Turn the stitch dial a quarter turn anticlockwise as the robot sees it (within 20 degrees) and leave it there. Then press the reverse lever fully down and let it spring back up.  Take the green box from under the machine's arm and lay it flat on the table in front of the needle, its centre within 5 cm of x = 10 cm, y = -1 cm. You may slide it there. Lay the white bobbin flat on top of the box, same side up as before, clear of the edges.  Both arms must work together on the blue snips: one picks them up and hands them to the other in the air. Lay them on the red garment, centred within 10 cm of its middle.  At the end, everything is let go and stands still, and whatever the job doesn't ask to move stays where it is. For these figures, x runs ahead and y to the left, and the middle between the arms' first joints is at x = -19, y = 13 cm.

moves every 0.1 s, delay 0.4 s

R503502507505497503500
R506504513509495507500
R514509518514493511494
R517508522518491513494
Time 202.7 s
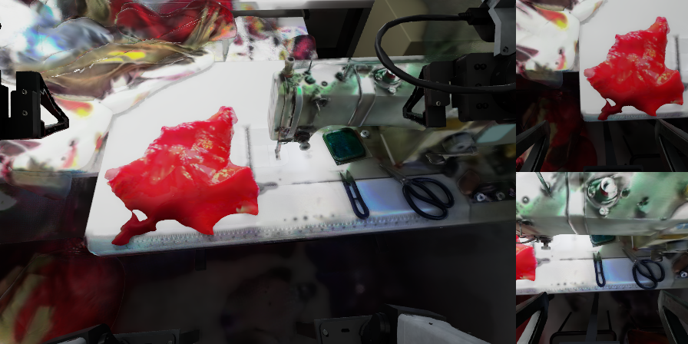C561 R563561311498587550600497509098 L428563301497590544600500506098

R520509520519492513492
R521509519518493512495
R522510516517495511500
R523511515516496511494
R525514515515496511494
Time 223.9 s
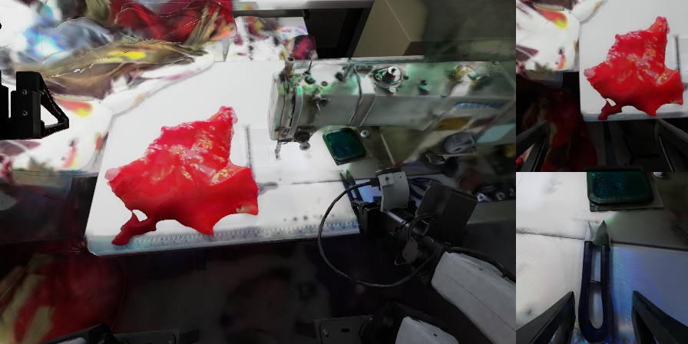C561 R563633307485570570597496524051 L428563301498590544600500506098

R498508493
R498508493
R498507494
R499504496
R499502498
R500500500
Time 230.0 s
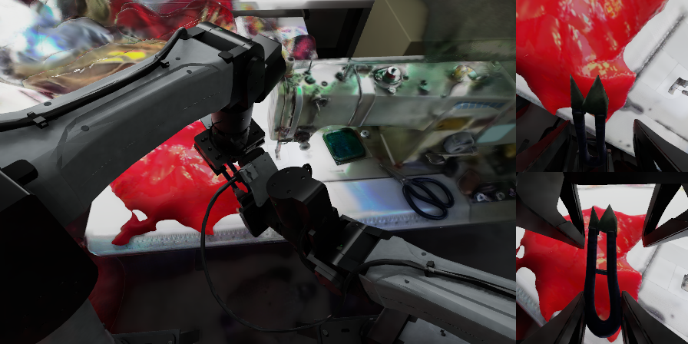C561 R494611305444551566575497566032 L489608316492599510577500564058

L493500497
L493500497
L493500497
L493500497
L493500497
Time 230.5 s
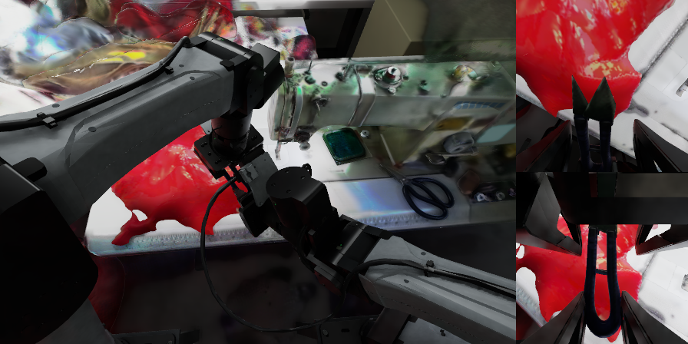C561 R494611305444551566575497566032 L488610315491599509577501564058

L494499497
L496499498
L497499498
L497498498
L498498498
L498498499
L499498499
L499498500
L499498500
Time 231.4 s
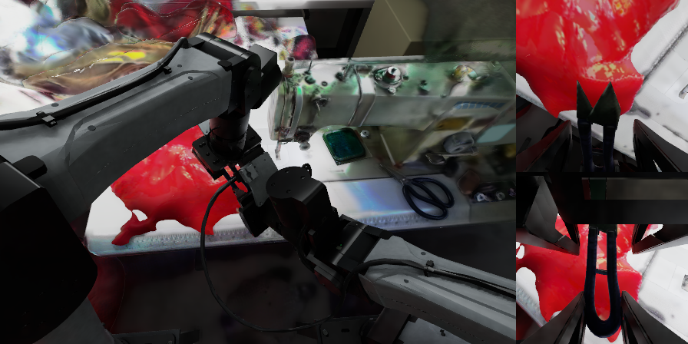C561 R494611305444551566575497566032 L487611315491599509576502564058

L499498501
hold
hold
hold
L501500500500500500460
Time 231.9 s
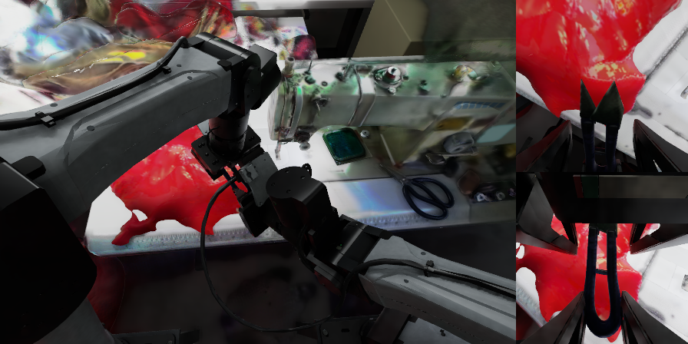C561 R494611305444551566575497566032 L487610315490599508576502564058

L501500500500500500460
L501500500500500500475
L501500501500500500483
L501500501500500500483
L501500501500500500483
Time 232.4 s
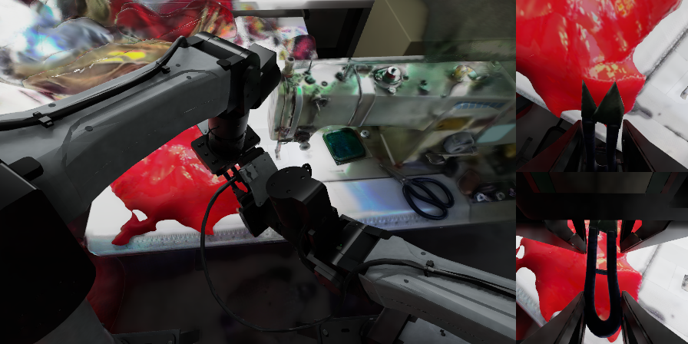C561 R494611305444551566575497566032 L487610315490599509576502564030

L501500501
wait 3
R501501500500500500526
R501501499500500500526
R501501499500500500519
hold
hold
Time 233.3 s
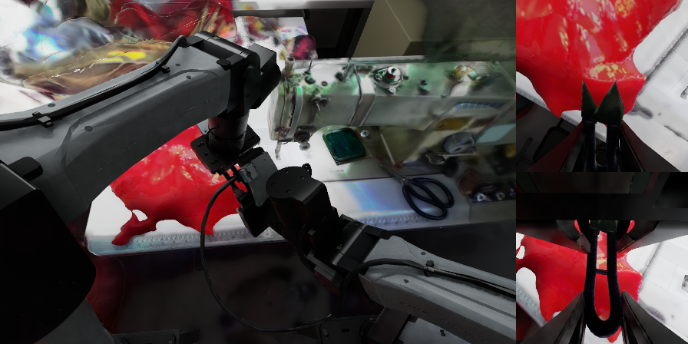C561 R494611305444551566575497566035 L487610315490599509577502564030

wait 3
R513509494498501492500 L490499505499503499490
R525518489496502485500 L481497511498506499490
R524517489496502486500 L482497511498506499490
R526515489500497483500 L478500515496511496490
R528513489503492480500 L475506516494516494490
R524511492503492483500 L480508512493515494490
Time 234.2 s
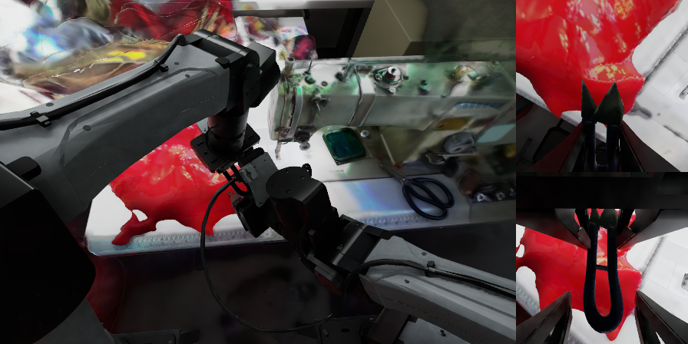C561 R496612304446554565575496566057 L485609316490599509577502564030

R530508500505493483500 L479513510492515494490
R537510507506494483500 L481517508490517493490
R542509510507494482500 L479519508489517493490
R542507510508493482495 L475521513490514493490
R539506510508491482495 L475520515492512493490
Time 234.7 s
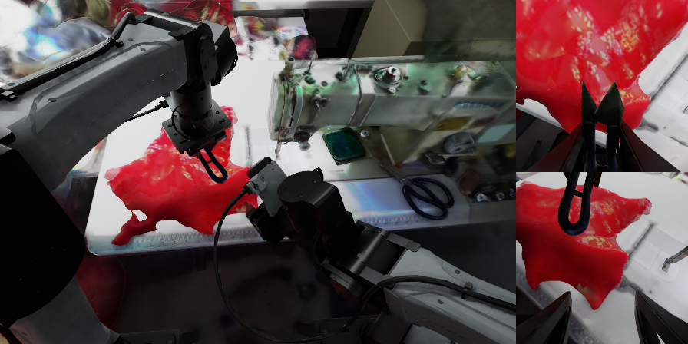C561 R503613302453560565571482568057 L473609323495600505582502557030

R539506510508490482500 L478520517494512493490
R539506511509490482500 L484522514496509494490
R538505511509490483500 L490524511497506495490
R536504511509490483500 L494526510499503496490
R534500514511491483495 L499524506499502497490
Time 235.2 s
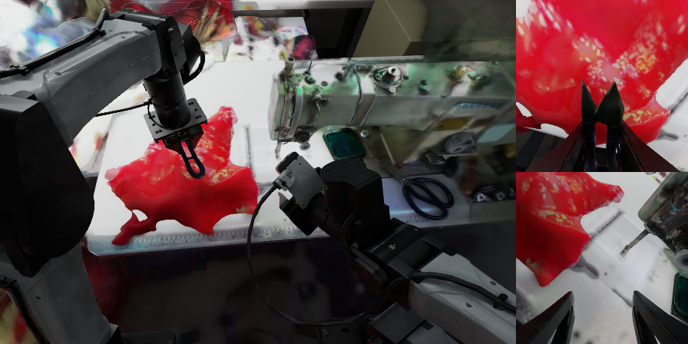C561 R522614309465561571566462565053 L462617330501600495589502546030

R533496516513491484495 L500522501498502497490
R532496517513492484500 L501522494496502498490
R531497520512493485500 L501519493497501498490
R530496523512494485500 L501515495497501498490
R531496525513495485500 L501511498
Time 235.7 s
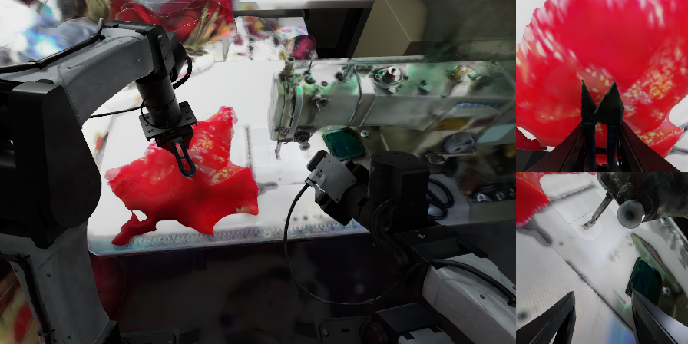C561 R540615314475560576555444562048 L458624333502600492590501543030

R530496528513496486500 L501508499
R529497531513496486500 L501508499
R525498530512496488500 L502508499
R523496535514496487500 L501507499
R521491542516496487500 L501506498
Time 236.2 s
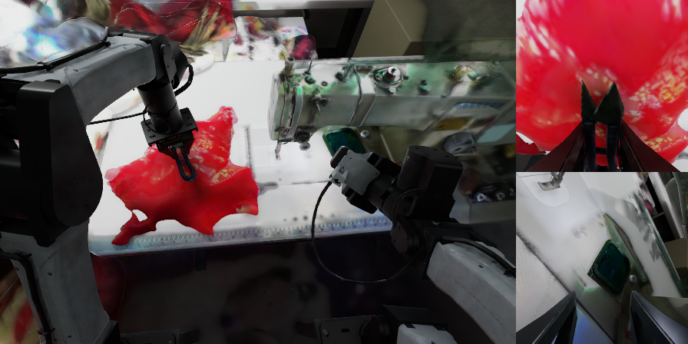C561 R554617321485556581544431557048 L458626332502599490590502543030

R515487536515496489500 L500503498
R515489538514496489500 L500501498500500499524
R516492539514495488500 L500500499500500500524
R515497535511496490500 L500499500500500500517
R513504529507497492500 L500498501
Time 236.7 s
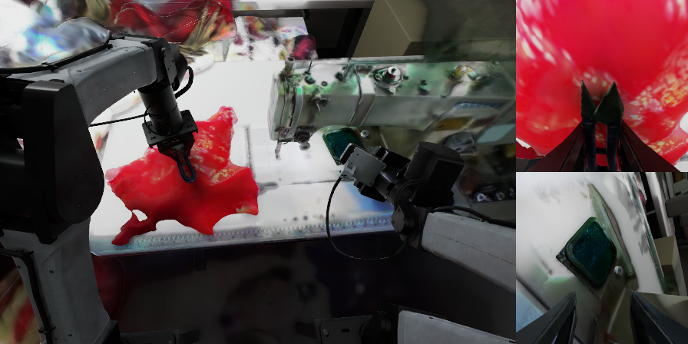C561 R565623331491553585534422552048 L458628332503599489591502542030

R512507525505497494500 L500498501
R508505519504497496500 L500485497499500500500
R506502511503498498500 L499473493497500501500
R501496505503498498500 L500460500504499501500
R500495504503498499500 L500453507512498502500
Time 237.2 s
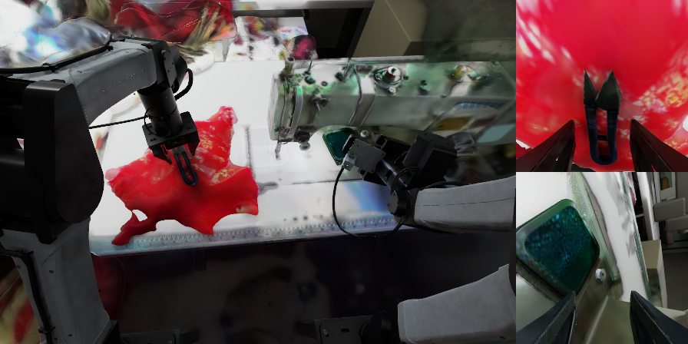C561 R571626343494546589524414546048 L458629331504599488591502542052

R501497503 L502453495514499502506
R500498503 L502453486515499502506
R501499503 L502461480513499502500
L503470483511499503500
L504478488509499502500
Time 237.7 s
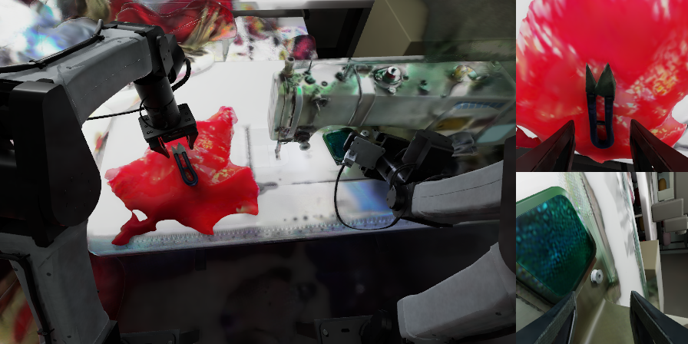C561 R572627345494544589523413545048 L458620332504600493590499543055

L503483491507500502500
L502484493506500502500
L502485494506500502500
L502485494506500502500
L502486493506500502500
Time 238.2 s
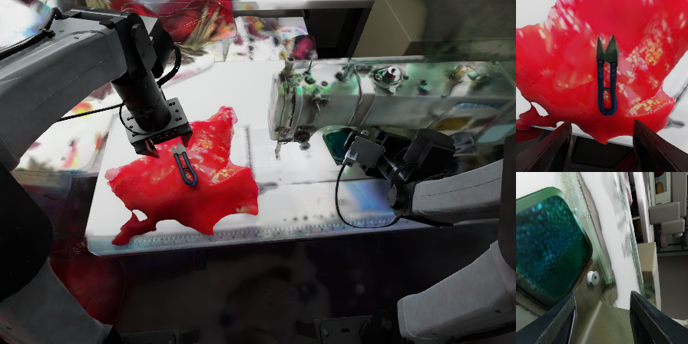C561 R573626346494543590522413544048 L458610324504600502590496543058

L502485494506499501500
L502485494506499501500
L502487497506499501500
L502490499505500501500
L502491501505500501500
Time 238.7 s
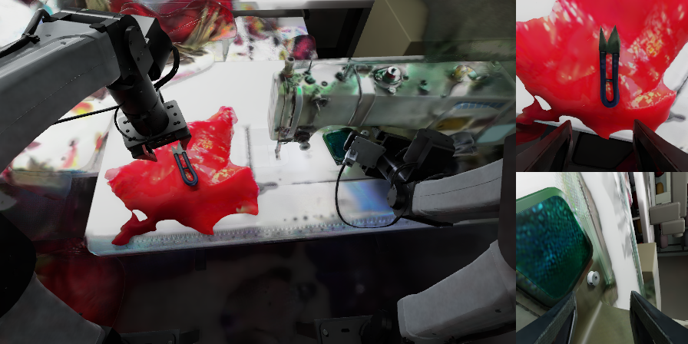C561 R573626346493543590521413544048 L459608320503600504591495542058

L502492501504500502500
L501492501504500502500
L501492501504500501500
L501492501504499501500
L500494501503499501500
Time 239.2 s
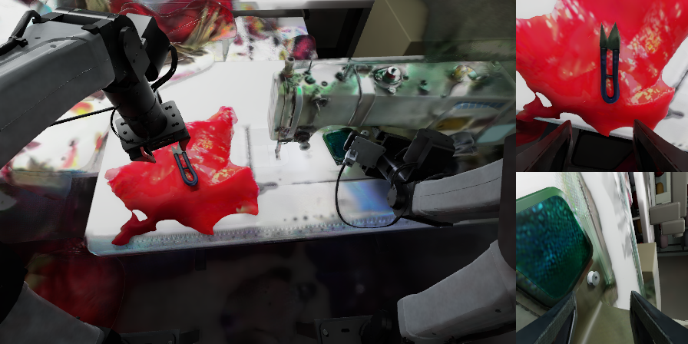C561 R573626346493543590522413544048 L459607319503600506591495542058

L500498501
hold
hold
hold
hold
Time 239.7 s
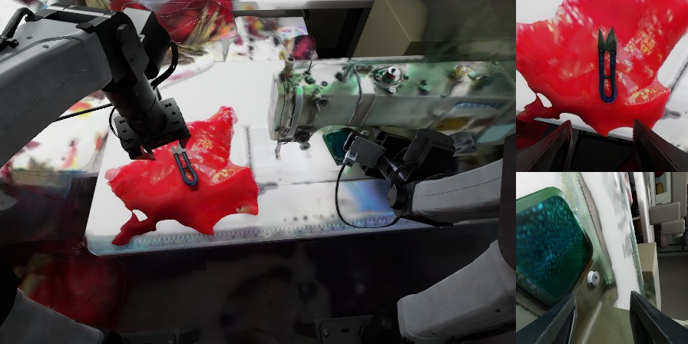C561 R573626346493543590522413544048 L459604320502600510591494542058

R500497510503502499500
R500495521506503499500
R500495530509505499500
R498494534511505500500
R495498531510504500500
R494500529508503500500
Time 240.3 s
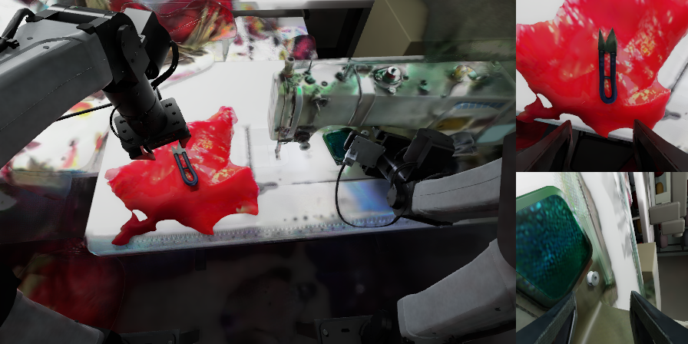C561 R573627348495543590521412543048 L459604320502600510591494542058

R496504519505502500500
R497508510502502501500
R499514499496502502500
R498518494493502502500
R497522491490501502500
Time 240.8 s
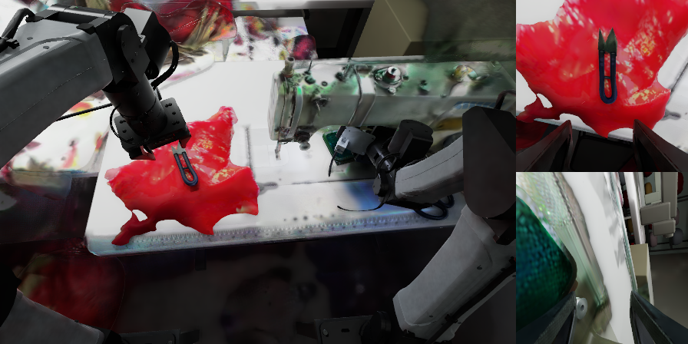C561 R572630360496536593521409536048 L459604320502600510591494542058

R496526489488501503500
R496529487486501503500
R496532485485501503500
R495535483484501503500
R495537481483501503500
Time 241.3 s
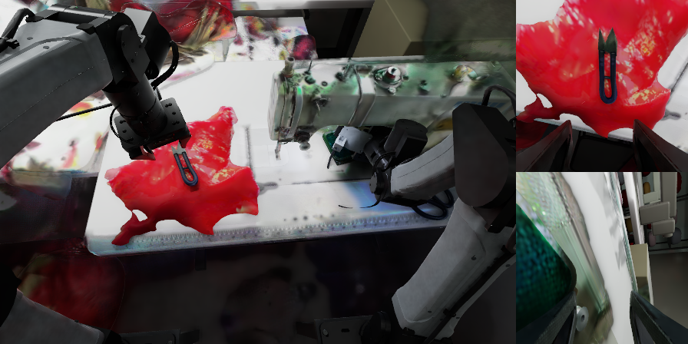C561 R572631361497535593521409535048 L459604320502600510591494542058

R495539480482501503500
R495539480482501503500
R495540479482501503500
R495542478481501504500
R495542478481501504500
R495542478481501503500
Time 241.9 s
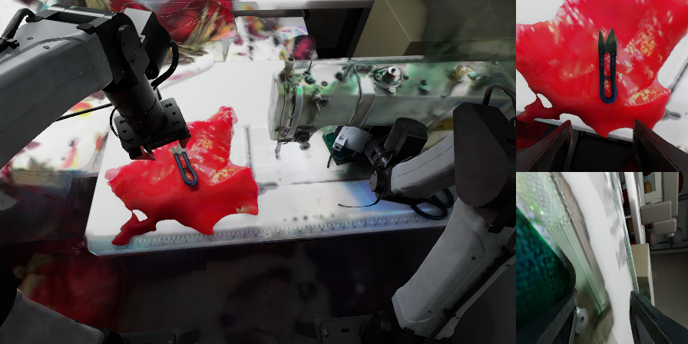C561 R572631362497536593522409536048 L459604320502600510591494542058

R495542478481501503500
R495542478482501503500
R495541478482501503500
R495541478482501503500
R495541478482501503500
R495541478482501503500
R495540479482501503500
R495540479482500503500
R487543471478493504500
R479546463474487505500
R472546454472480506500
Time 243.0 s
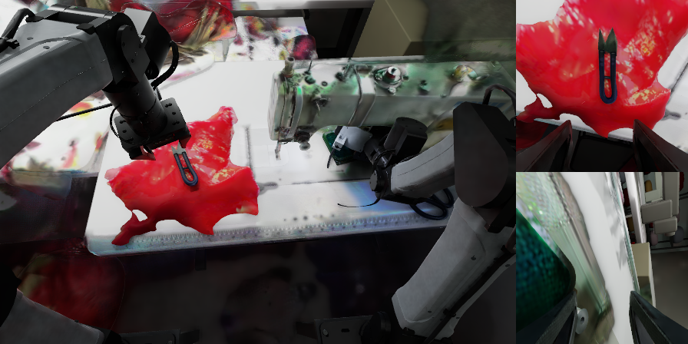C561 R572631362497536593523410536047 L459604320502600510591494542058

R466545448470474507500
R464541444472470507500
R462538441474468507500
R461534440476468507500
R460532438478468507500
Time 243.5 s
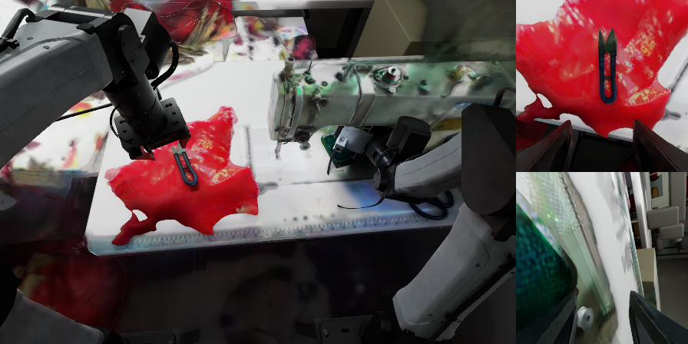C561 R569631358487542590519412544047 L459604320502600510591494542058

R461529439479474506500
R464528440480480505500
R463530437478485504500
R462532435476488502500
R468532442477491501500
